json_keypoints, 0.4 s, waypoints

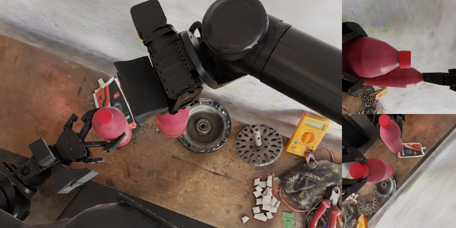R 307 96 341, 0 0 -100, 77 -64 0, 30. L 230 210 186, 89 -45 -3, -45 -89 0, 68. Camera 166 21 982, 18 10 -98, 48 -88 0
{"right": {"points": [306.6, 96.3, 461.4, 287.2, 112.3, 341.4, 325.9, 80.1, 341.4]}, "left": {"points": [123.6, 264.6, 190.0, 210.5, 171.0, 185.9, 250.3, 249.2, 186.0]}}

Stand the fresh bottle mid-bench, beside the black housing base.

{"right": {"points": [306.5, 96.2, 461.1, 298.9, 102.4, 341.1, 314.3, 89.6, 341.2]}, "left": {"points": [128.1, 123.9, 196.6, 199.4, 24.4, 196.3, 231.9, 59.1, 196.1]}}
